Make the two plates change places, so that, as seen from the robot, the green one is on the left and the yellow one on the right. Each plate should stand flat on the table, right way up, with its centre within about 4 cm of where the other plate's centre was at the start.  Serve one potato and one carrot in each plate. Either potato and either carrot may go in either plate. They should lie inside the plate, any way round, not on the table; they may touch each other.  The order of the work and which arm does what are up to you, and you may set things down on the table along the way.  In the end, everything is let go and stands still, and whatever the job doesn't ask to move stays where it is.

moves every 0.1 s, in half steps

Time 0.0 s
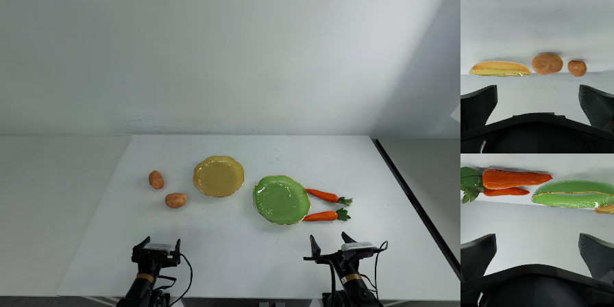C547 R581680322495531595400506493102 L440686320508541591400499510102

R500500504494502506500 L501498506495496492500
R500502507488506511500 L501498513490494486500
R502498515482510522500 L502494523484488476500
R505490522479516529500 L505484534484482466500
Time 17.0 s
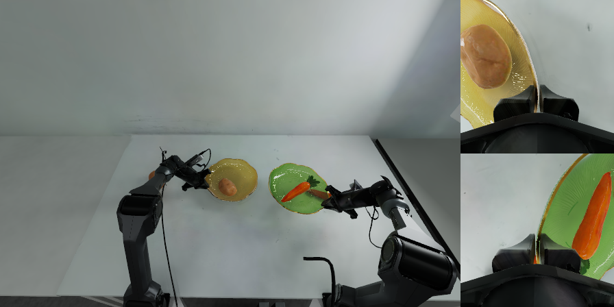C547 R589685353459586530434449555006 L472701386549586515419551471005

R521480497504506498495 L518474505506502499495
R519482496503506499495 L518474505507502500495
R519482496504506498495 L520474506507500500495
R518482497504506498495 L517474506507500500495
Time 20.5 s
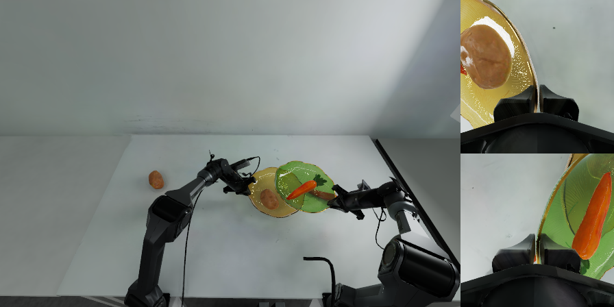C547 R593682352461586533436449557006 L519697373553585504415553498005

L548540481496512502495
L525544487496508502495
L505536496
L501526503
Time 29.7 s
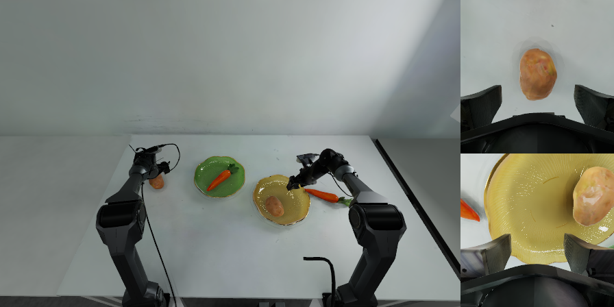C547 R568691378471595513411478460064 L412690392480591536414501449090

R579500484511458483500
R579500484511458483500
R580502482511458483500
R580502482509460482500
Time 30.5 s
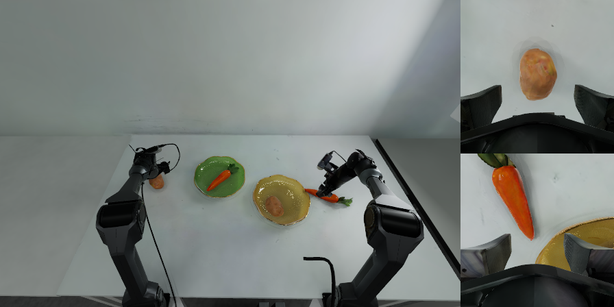C547 R596691373482597516434500425064 L412690392480591536414501449090

R544500487505474492500
R540500490505476492500
R541500491505476492500
R533500493503480492500
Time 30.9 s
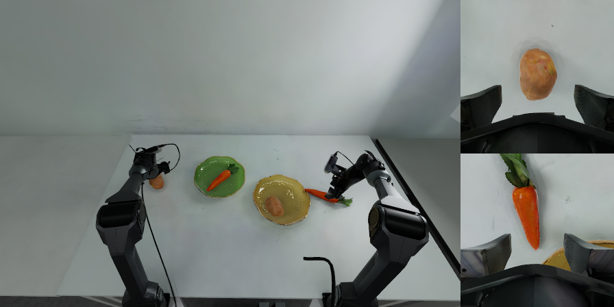C547 R603691372484597517444505417064 L412690392480591536414501449090

R526500493503484492500
R522500495503486495500
R521500497503488495500
R517500496502488497500
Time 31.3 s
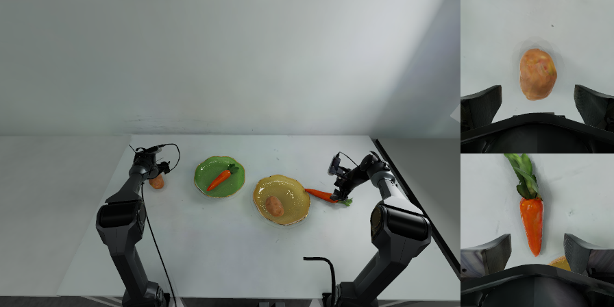C547 R607691371486598517450508414064 L412690392480591536414501449090

R515500498502490497500
R515500498502490497500
R515500498502490497500
R510500499501492498500
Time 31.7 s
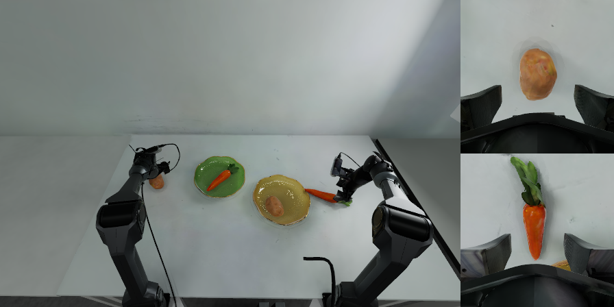C547 R609691370487598517454509412064 L412690392480591536414501449090

R504500500
hold
hold
hold
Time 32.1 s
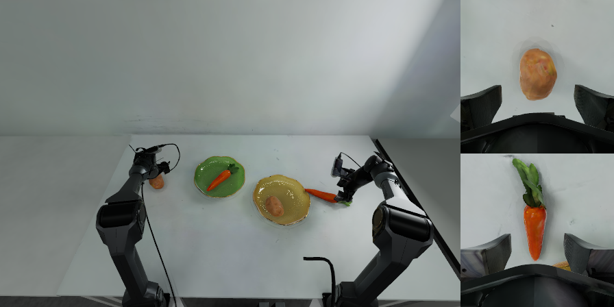C547 R610691370487598517455510411064 L412690392480591536414501449090

R498516506 L498514506
R495530511 L495528511
R490552515 L490548520
R487568518 L487562525
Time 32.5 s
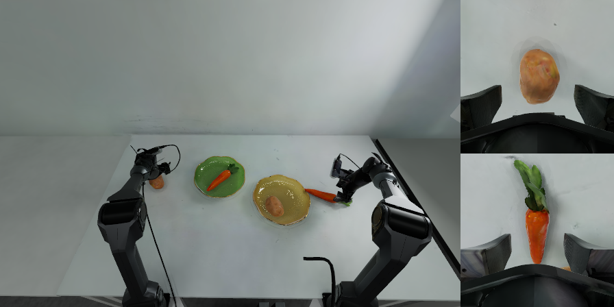C547 R610696371488598518455510411064 L412695394480591536414502449090

R483572515 L485562524
R480568516 L485556524
R483552513 L487538520
R486538510 L491526518
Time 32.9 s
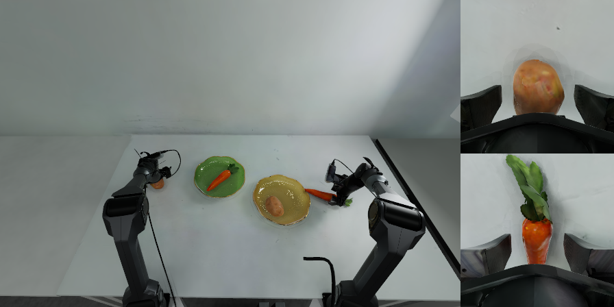C547 R609705373488598517455510411064 L410705396481592535414501450090

R489526507502500501479 L492512516503500502479
R487518506501500503479 L493502515503500502479
R486514503501500503460 L494498513503498502460
R486512503501498503460 L495498511503498502460
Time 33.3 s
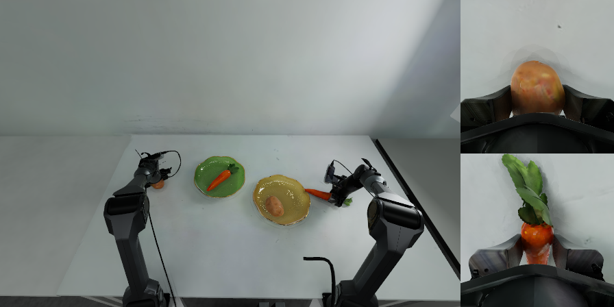C547 R609707373488598518455511411035 L410706397480592535413501450057

R487510501501498503465 L496498510503498502460
R487510501499500502467 L497498508502498501460
R489496498499500502467 L500486504502500501460
R490482496499500502467 L502472501503500499460
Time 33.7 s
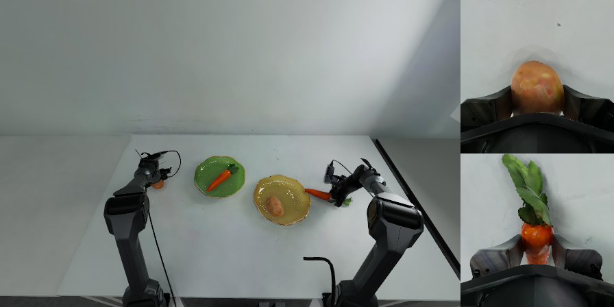C547 R609707374487597518456511411034 L409706397480591535414500450054

R491450492 L508440495
R492420490 L514410490
R481406493 L526400493
R469408492 L536402499
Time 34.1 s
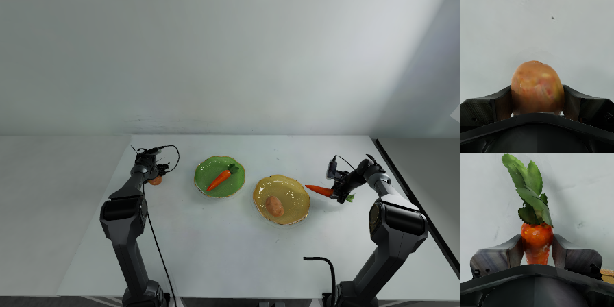C547 R607697373487597518456511411034 L410695396479591536414500449054

R473438495 L534434503
R483466497 L525464502
R494486498 L513482501
R498490499 L509488501
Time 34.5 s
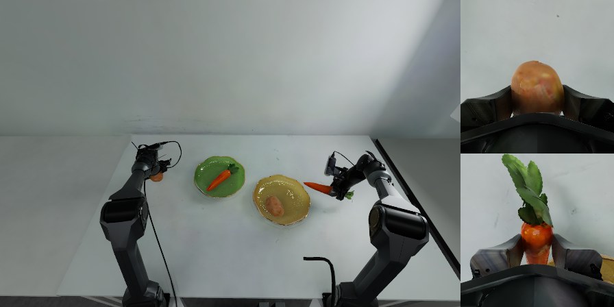C547 R604692372487597518456510411034 L413690396479591535413500450054

R498490499 L508488503
R497490501 L508486503
R499492502 L508488503
R499494502 L505490503
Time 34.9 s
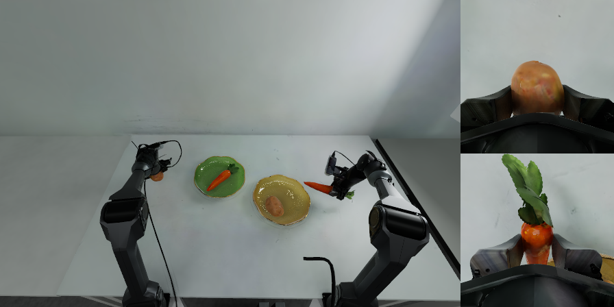C547 R604691372487597518456511411034 L413689396479591536414500450054

L503494502
hold
hold
hold
R484500499 L519500503500504500490
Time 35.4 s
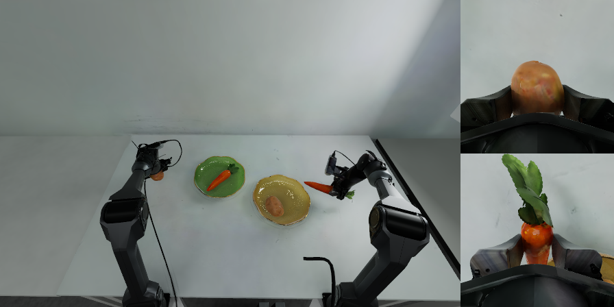C547 R604691372487597518456511411034 L414688396479591536414501450054

R469498500 L541502507500510500490
R451498499498498499490 L564500512500516500490
R438504496 L574500514500520500490
R432506495497498498490 L579500514500522500490
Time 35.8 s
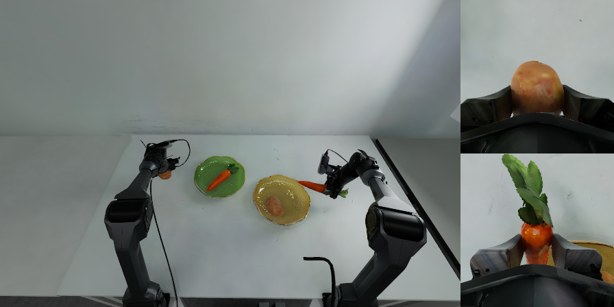C547 R596689373487598517457510410034 L424688398483591538410501457054

R431506494 L580504515499522502490
R433504498499498497490 L580506515499522502490
R434504499 L580510515496522502490
R436504500499498497490 L579514514496522502490
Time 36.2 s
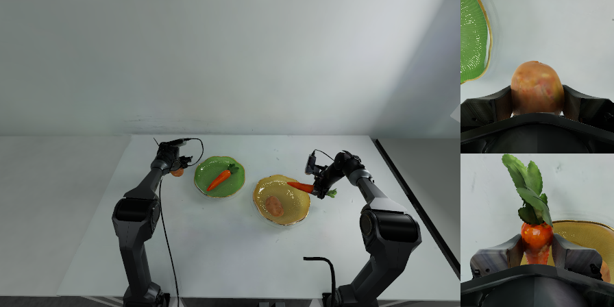C547 R585689372488598516459510409034 L436687400487590541406502466054

R436504500 L577514513496522502490
R434506499498498496490 L577514513496524502490
R433504500 L579514514496524502490
R435508501 L579514514496524502490
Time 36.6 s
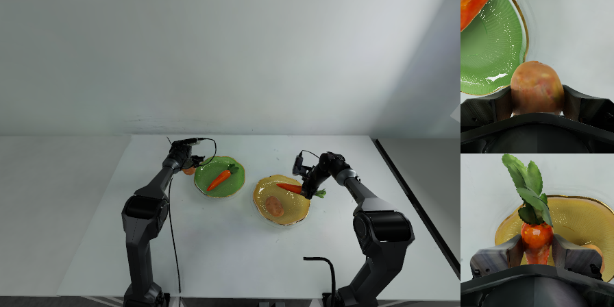C547 R572689371490598514461509408034 L452687403492590542402502479054

R436510504499498497490 L579518514496522502490
R439520506 L577524516497522501490
R440530509 L575530517497524501490
R450546511499498497490 L568544520498524503490
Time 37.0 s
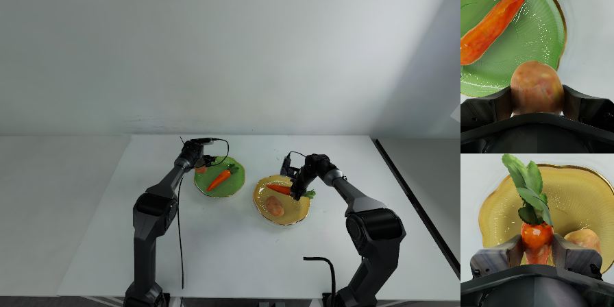C547 R562691371491599514463509408034 L465689406498591542400502490054

R459558512 L561554520498524503490
R475562513 L542566520498520503490
R489566510499500497490 L526572523499516502490
R498556506 L510562521502510501490
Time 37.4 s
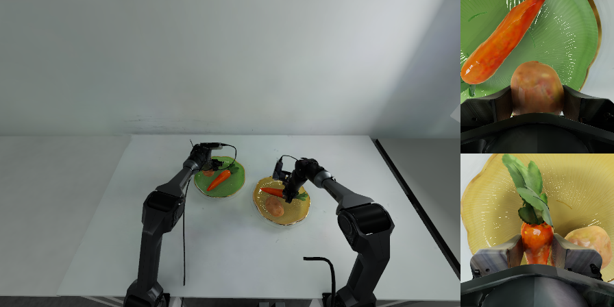C547 R557699373492599514464510407034 L472698408501591541400501500054

R501546503 L505550518502506501490
R502534501498500499519 L500532512502504501525
R500526500498500499519 L498526506501504503525
R501522498498500499515 L498520503499504502519
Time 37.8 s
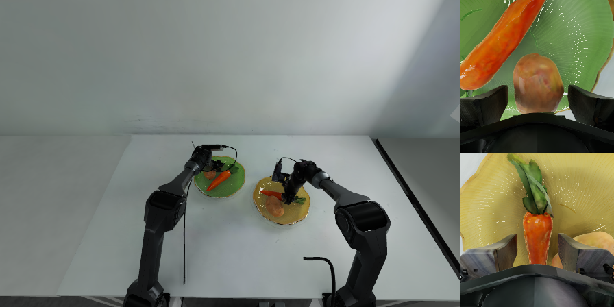C547 R558702373493599514463510407050 L472701410502591542400502501076

R501520498 L496518502
R503502495 L495504492
R505484492 L494488487
R508450484500500500500 L492456471
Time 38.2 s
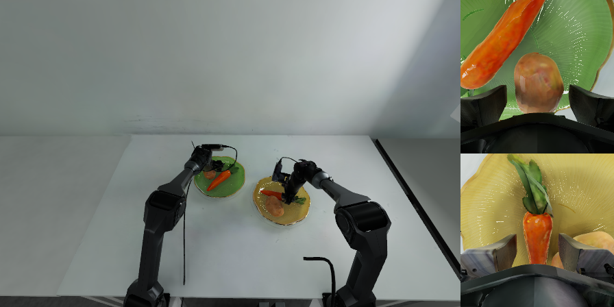C547 R558701373493599514464510407051 L472700409502591542400502502077

R510416480504500500500 L492428457
R510396473512500503500 L492412450
R510394469518500505500 L490408449
R513410468518500505500 L488422455
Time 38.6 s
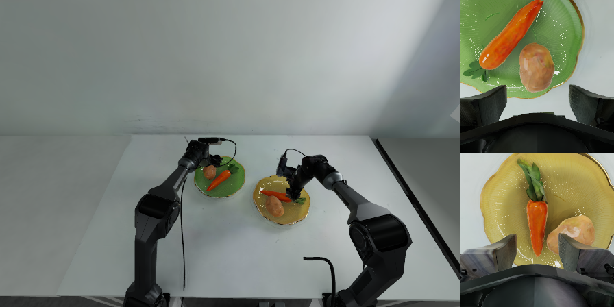C547 R558685370491598520464516408051 L472685404502590543400502501077

R513430465514500504500 L487434461
R512466474506502502500 L491464477
R510492485 L495486490
R509508494 L498500496
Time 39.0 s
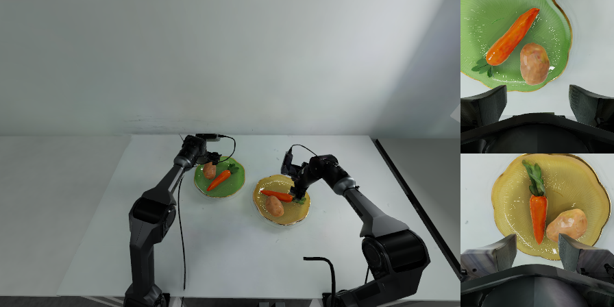C547 R559675366489596528464522409051 L470676400502591542400502501077

R508512495 L498506499
R507510497 L498506499
R504508498 L498504499
R503504499 L497504501
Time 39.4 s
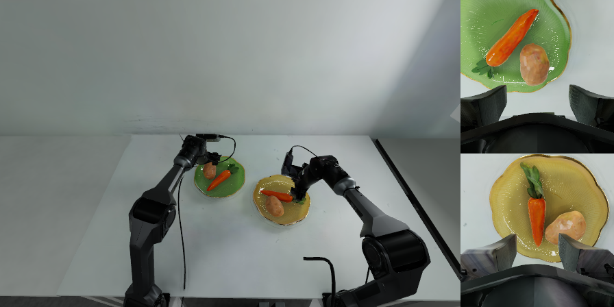C547 R559675365490596527464521409051 L470676399502591542400501503077

L497504501
L498504499
L497504501
hold
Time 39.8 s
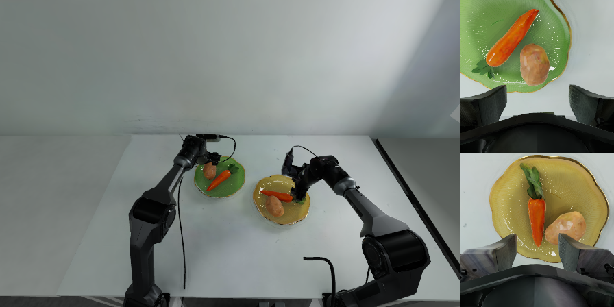C547 R560676365490596527463521409051 L470676399502591542400501503077

hold
hold
hold
hold
